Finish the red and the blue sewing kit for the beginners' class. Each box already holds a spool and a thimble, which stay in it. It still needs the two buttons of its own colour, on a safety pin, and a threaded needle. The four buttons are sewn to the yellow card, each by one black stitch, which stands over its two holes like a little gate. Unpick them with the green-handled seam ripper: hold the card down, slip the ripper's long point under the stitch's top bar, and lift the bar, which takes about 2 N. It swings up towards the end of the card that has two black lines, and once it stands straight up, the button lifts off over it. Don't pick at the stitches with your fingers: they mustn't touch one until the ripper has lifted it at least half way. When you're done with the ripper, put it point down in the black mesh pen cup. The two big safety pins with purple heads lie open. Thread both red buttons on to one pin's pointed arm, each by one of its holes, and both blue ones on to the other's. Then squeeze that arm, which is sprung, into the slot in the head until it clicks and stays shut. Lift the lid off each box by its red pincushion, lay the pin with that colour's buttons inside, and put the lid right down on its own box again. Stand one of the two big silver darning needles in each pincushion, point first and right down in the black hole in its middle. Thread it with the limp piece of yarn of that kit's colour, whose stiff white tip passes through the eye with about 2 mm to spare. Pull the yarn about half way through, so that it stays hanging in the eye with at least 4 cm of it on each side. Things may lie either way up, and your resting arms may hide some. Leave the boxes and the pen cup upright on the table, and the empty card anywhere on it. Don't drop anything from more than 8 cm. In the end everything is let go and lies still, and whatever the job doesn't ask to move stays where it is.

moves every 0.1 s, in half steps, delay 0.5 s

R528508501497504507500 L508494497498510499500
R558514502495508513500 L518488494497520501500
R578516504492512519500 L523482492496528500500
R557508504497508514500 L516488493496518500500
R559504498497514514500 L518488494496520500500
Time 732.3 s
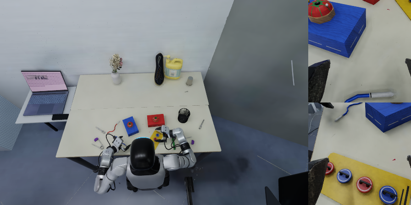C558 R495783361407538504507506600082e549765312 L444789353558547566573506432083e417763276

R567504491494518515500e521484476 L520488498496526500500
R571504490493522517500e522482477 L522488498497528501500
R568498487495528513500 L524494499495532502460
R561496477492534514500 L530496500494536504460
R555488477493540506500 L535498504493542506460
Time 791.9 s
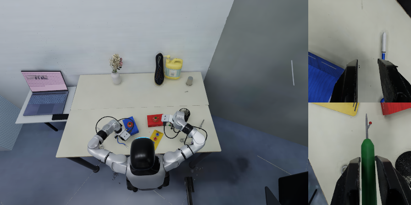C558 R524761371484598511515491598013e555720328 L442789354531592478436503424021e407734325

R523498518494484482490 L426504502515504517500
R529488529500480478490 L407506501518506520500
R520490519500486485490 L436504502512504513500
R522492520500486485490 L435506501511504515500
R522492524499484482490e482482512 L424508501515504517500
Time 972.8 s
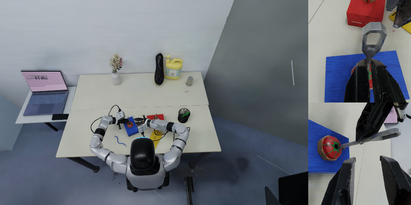C558 R458767381411535531483414548024e536734346 L448775385576560524530499405005e409737328

L497506497
L499504497
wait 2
L498504499
L498508499
L498510499502500501496
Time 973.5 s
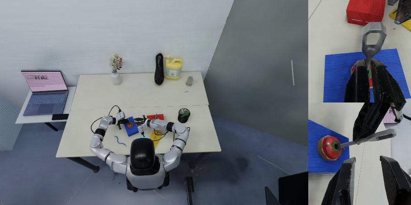C558 R458767381411535531483414548024e536734346 L448776384576561524531499405005e410737328

L500510500
L502512501
L504516502
L501518503
L501518503
L500514500
L502512501
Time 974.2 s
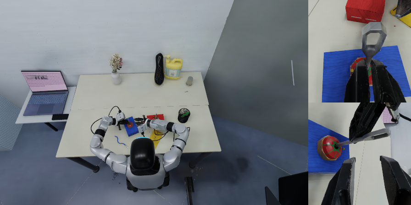C558 R458767381411535531483414548024e536734346 L448778384576561524530500405005e409738328

L502514501
L500514500
L500508500
L500506500
L500506500
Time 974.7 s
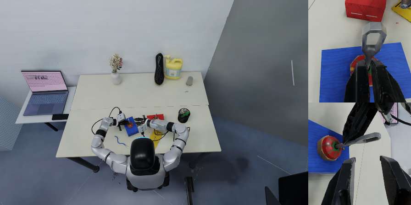C558 R458767381411535531483414548024e536734346 L448781384576561524530500405005e410740329

L500506500
L500506500
L500506500
L500506500
L500504500
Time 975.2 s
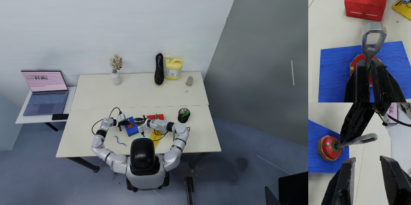C558 R458767381411535531483414548024e536734346 L448783384576560524530500404005e411741329

L500502500498500499520
L500500500497500501520
L501498498500500500515
L501496498
L474468489502504501500
L444444479
L451446461504516506500
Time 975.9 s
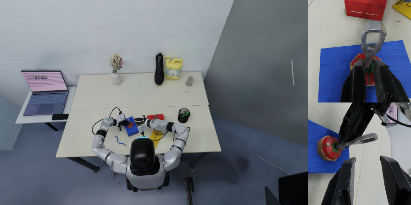C558 R458767381411535531483414548024e536734346 L448783384576561524530500405016e411741329

L476458449508526507500
L499482439508536512500
L504496437508540516500
L507508436506542518500
L505514435506542518500
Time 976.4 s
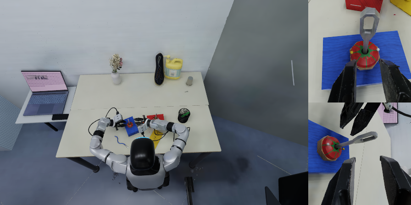C558 R458767381411535531483414548024e536734346 L441779381574563523529500404024e408738326

L505520440504542517500
L505522441504542517500
L505526446504540517500
L502528447502540516500
L501532451501540518500
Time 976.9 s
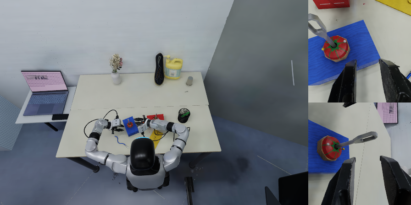C558 R458767381411535531483414548024e536734346 L439777369571570507504506400024e405734321

L499534454501540518500
L502524468500528511500
L501524472498526510500
L500524474498524510500
L500526474498526510500
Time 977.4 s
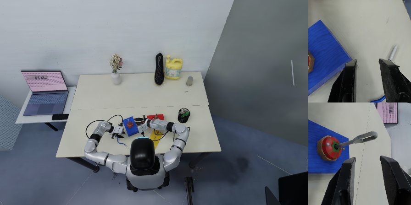C558 R458767381411535531483414548024e536734346 L440782358561579489473508404024e404733320

L501516483500518506500
L500514485498514506500
L499514487498514506500
L500514485498516506500
L499514487500514506500
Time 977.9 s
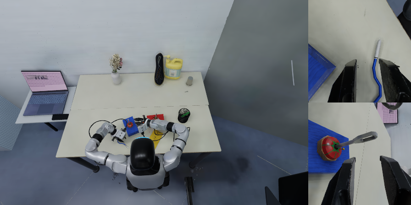C558 R458767381411535531483414548024e536734346 L440788351550584478453504412024e405735321

L498514488500514506500
L501514487498514506500
L501508492498510504500e505494509
L498502495e502490505
hold
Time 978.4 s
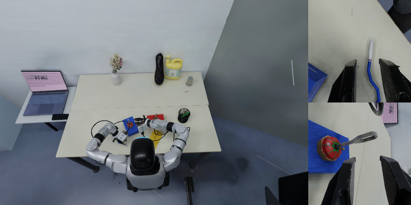C558 R458767381411535531483414548024e536734346 L440791349543586472443502418024e406736322

L500500494
hold
hold
hold
hold
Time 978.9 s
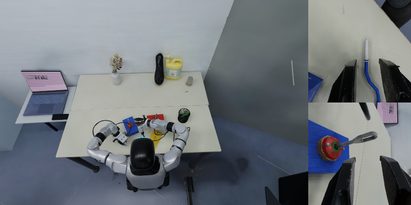C558 R458767381411535531483414548024e536734346 L440793348537587469437499422024e406736324

L502514501500504500500
L502526501500506500500
L502534501500508500500
L497532497499506502500
L499526497
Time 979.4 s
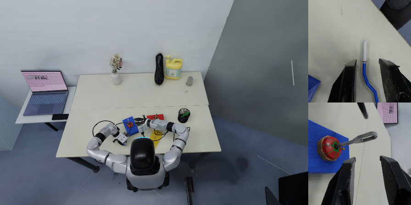C558 R458767381411535531483414548024e536734346 L440793347538587469437499422024e406736324

L497522497
L499522497
L499522497
L499522497
L497518497
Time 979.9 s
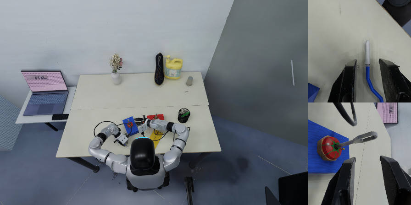C558 R458767381411535531483414548024e536734346 L441798347537587467434500425024e408739325

L497512497
L499508497
L499506497
L500506496
L500504496
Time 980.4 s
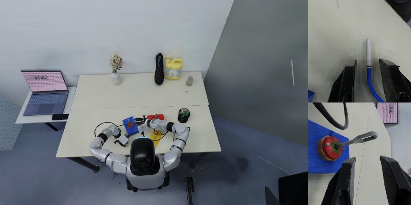C558 R458767381411535531483414548024e536734346 L441801347537587467434500425024e408741326

L499504497
hold
hold
hold
L500502500500502500476
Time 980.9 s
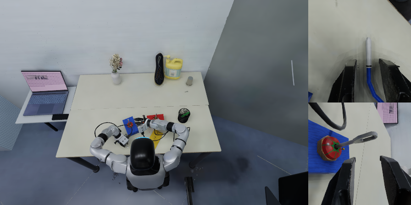C558 R458767381411535531483414548024e536734346 L441802347537587467434500425024e409741326

L498506499500502500476
L498506499500500500489
L498504499
L498504499
L498504499
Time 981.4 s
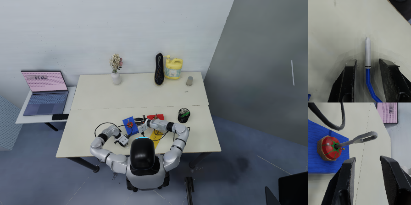C558 R458767381411535531483414548024e536734346 L441803347537587467434499425018e409741326

L498504499
L498504499
L499504497
hold
L498468504500496500496
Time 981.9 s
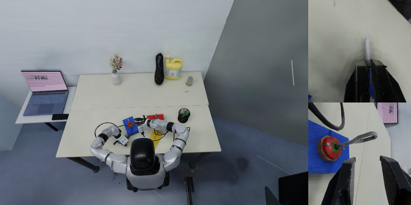C558 R458767381411534531483414548024e536734346 L441803347537587467433500426005e409742326

L496432509500490500496
L496422524499478497496
L501436539500468496496
L496450548499460497496
L489454554503456499496
L487454557503454499496
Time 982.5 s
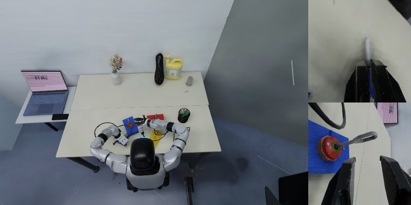C558 R458767381411534531483414548024e536734346 L440801347536587467434499425005e408740326

L487454557503454499496
L487454557503454497496
L485454557503454497496
L485454557503454497496
L485452557503454499496
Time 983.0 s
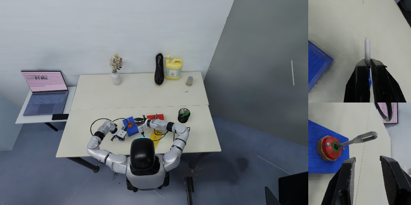C558 R458767381411534531483414548024e536734346 L438789355543587476455498411005e407734324

L485452557503454499496
L485452559503454499496
L485454557503454497496
L487454557503456497496
L502466544503468497496
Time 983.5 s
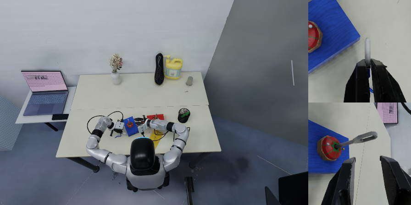C558 R458767381411534531483414548024e536734346 L435781366548587492486498401005e407731325

L515476532503480497496
L520482521503490497496
L523482518503494497496
L517482516
L516484513e506484507
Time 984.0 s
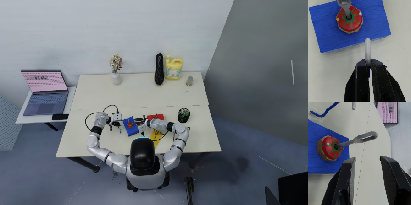C558 R458767381411534531483414548024e536734346 L432774376547588507518499402005e408728327

L519486512e506486507
L520490508
L515494506
L510490506
L506488507
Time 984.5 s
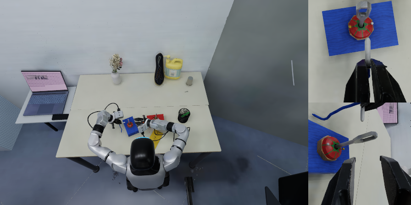C558 R458767381411534531483414548024e536734346 L435772380547588511526498403005e410727329

L504488506
L504488506
L504490506
L502492505
L501494503
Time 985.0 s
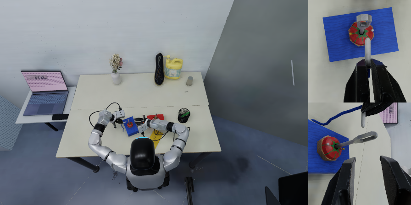C558 R458767381411534531483414548024e536734346 L437772380547588511526498403005e411726330

hold
hold
hold
hold
hold
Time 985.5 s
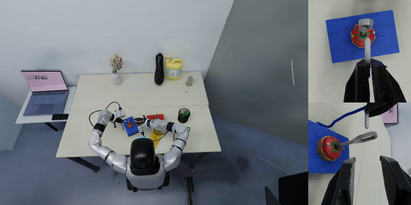C558 R458767381411534531483414548024e536734346 L438771381547587512526499403005e411726330

hold
hold
hold
hold
hold
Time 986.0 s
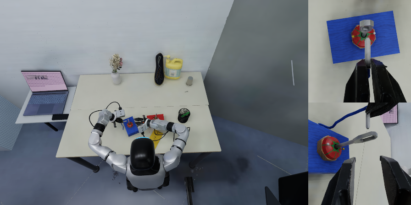C558 R458767381411534531483414548024e536734346 L438771381548587512526500403005e411726330

hold
hold
hold
hold
hold
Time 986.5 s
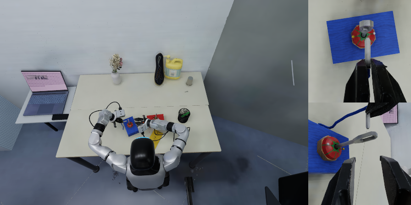C558 R458767381411534531483414548024e536734346 L438771381548587512526500403005e411726330

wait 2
R481506510500498500500 L504500502
R463512517500496500500 L508500501500496500496
R455514520 L512502503499494502496
R463512522499498502500 L514502502
R479508515 L509502504
R486508514 L510502502500496500496
R485508511 L512502503
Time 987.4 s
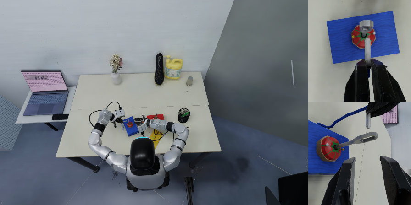C558 R456768382411535530483414548024e535734347 L438770381547587513526500403005e411725330

R483506504 L510500502
R496504505 L514500503
L517500505500498500496
L517502505
L517502505
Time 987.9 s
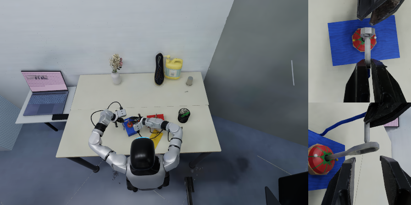C558 R450769385411534529482414547024e527737349 L440771382546587514529500404005e411725331

L517502505
L519500506
L514500503
L507500503
L504500502
